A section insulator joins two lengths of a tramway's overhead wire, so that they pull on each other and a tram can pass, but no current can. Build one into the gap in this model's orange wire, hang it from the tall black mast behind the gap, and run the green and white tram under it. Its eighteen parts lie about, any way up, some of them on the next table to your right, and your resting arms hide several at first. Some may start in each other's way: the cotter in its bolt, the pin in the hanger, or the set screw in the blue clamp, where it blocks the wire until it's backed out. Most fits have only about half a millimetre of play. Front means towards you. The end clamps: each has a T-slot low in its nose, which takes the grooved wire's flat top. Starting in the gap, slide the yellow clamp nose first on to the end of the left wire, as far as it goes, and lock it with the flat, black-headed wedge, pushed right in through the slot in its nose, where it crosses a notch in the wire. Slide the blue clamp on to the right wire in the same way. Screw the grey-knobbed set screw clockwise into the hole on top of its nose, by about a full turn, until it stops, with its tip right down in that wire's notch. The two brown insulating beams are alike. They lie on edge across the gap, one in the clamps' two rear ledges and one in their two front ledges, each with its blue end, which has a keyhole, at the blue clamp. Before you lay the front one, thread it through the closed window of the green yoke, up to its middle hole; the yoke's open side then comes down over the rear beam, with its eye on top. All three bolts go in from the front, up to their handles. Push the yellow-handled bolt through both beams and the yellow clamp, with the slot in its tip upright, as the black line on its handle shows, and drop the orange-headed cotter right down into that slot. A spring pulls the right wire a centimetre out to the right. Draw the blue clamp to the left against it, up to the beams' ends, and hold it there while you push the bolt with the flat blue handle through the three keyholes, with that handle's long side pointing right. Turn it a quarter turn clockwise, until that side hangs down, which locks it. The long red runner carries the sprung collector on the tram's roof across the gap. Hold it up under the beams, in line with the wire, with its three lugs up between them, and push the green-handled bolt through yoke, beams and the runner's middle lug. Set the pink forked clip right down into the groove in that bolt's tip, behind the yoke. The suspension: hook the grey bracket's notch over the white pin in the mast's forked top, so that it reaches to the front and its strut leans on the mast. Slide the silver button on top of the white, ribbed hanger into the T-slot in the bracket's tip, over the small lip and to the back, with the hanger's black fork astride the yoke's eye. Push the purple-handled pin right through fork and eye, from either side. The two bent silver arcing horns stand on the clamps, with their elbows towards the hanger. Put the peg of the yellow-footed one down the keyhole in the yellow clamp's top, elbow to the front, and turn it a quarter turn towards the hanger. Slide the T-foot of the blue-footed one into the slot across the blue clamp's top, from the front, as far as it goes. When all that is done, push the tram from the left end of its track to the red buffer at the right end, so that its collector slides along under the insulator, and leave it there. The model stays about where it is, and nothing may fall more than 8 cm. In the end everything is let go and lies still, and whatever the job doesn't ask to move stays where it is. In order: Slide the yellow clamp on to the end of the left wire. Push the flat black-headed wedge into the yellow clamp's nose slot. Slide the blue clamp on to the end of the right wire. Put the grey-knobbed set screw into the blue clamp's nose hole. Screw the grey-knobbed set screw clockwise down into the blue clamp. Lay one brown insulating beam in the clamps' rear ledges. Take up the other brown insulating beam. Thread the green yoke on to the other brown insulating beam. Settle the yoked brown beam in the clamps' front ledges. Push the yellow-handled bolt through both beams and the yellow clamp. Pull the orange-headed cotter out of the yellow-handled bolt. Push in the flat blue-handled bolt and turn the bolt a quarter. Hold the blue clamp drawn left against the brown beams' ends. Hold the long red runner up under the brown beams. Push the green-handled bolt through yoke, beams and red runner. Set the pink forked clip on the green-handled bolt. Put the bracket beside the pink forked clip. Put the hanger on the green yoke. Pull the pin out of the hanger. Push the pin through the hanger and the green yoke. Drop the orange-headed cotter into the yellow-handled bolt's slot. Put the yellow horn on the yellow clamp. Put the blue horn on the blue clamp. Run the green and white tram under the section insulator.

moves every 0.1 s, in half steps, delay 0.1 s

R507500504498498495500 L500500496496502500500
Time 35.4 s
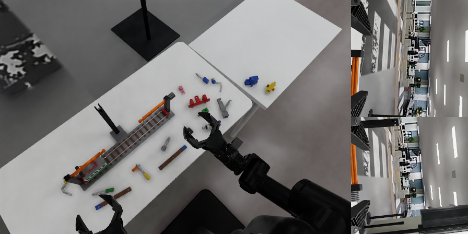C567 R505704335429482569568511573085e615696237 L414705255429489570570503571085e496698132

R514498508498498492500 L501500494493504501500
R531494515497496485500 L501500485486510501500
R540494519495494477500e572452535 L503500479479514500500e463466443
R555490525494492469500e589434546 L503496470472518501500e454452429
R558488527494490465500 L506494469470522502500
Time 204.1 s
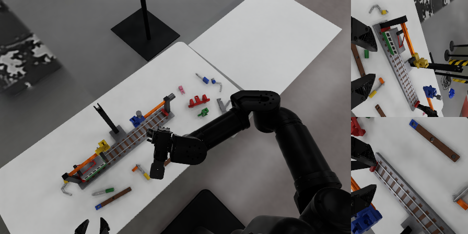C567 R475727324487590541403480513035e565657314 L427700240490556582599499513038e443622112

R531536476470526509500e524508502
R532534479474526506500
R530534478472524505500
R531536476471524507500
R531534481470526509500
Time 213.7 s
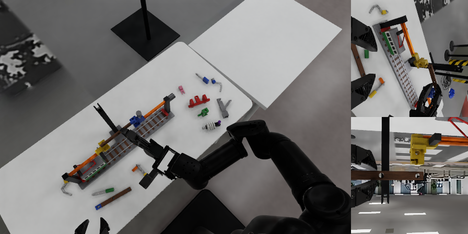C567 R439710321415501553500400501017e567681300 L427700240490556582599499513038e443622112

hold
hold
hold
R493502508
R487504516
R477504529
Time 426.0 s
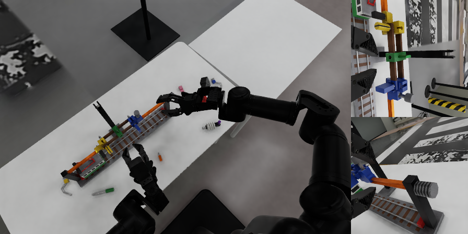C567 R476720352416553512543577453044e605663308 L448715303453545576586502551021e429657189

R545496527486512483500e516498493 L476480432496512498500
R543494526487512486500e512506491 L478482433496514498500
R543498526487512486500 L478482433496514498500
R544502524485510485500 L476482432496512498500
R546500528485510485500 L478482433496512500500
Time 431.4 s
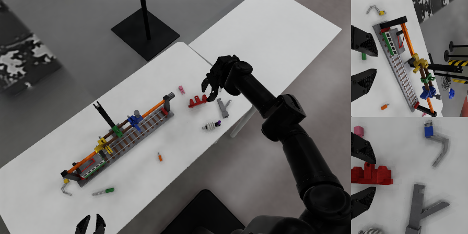C567 R532754382476597491535500406044e578667311 L426700242489556582599500513021e444633110

R500508500
R500506500
R500504500
hold
hold
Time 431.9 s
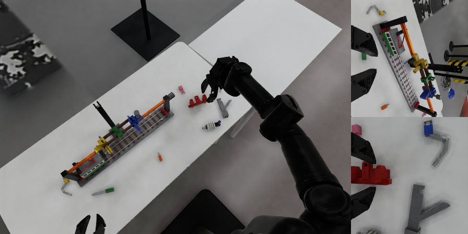C567 R532755382476597491535500406044e577667311 L426700242489556582599500513021e444633110

hold
hold
R500500500502498501460
R500500500502498501460
R503502499500500500463
R504500502500502500474
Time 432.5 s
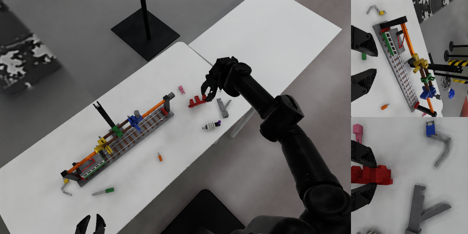C567 R531755382476597492536501407027e577667311 L426700242489556582599500513021e444633110

R502500501500500500474
R500500500500500500474
R500498500
R500496500502500501490
R500492500
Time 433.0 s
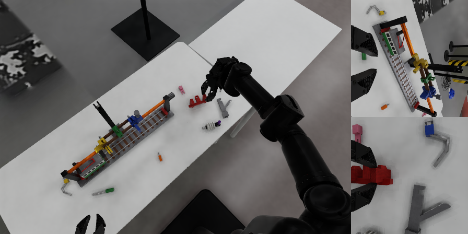C567 R531755382476597492535501407027e578667311 L426700242489556582599500513021e444633110

R503488499
R498480499
R500476500
R499462502
R502452501
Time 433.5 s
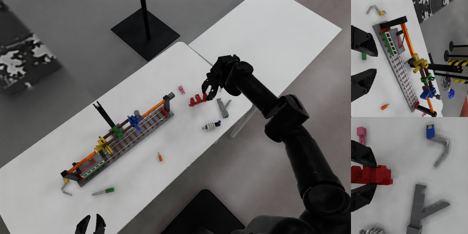C567 R532751382476597492535501407027e582667311 L426700242489556582599500513021e444633110

R501456503
R499468502
R498484499
R500492500
hold
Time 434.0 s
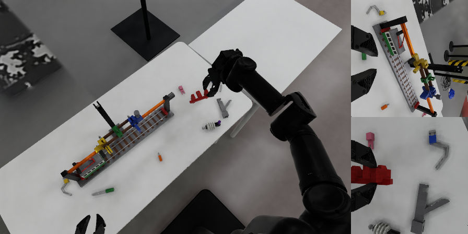C567 R532743382476597493536502407027e586666311 L426700242489556582599500513021e444633110

hold
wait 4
L501504503499496497511
L500508504500492496511
L500518509501484494510
L501530510500478491505
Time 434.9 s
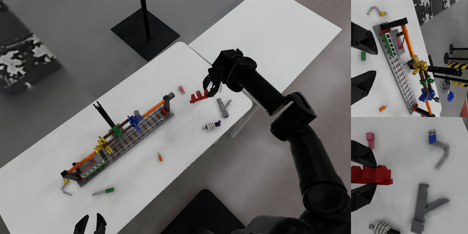C567 R532743382476597492536502407027e586666311 L425701243486556582598499518029e443633111

L507542513501474487500
L507546516502470483500
L507550513501468482500
L505552512498466483500
L506550515500466484500
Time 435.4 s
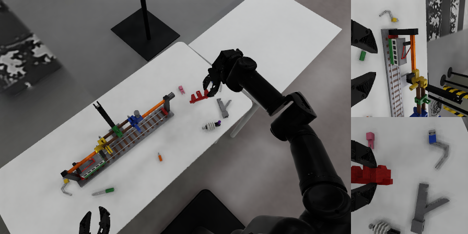C567 R532743382476597492536502407027e586666311 L423709247471556577589487543032e436636119

L508550514501468482500
L508554511501468482500
L505552512500466484500
L507552513500466484500
L507550513500466484500
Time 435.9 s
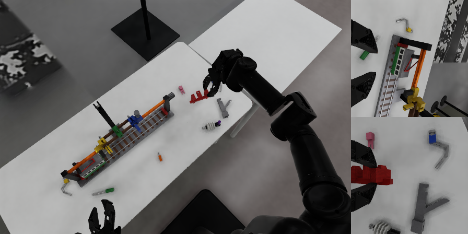C567 R532743382476597492536502407027e586666311 L423719252456560567569475568032e427643136

L505552512500466484500
L503548515502466483500
L503548515502466483500
L503546515501466485500
L503546515500466484500
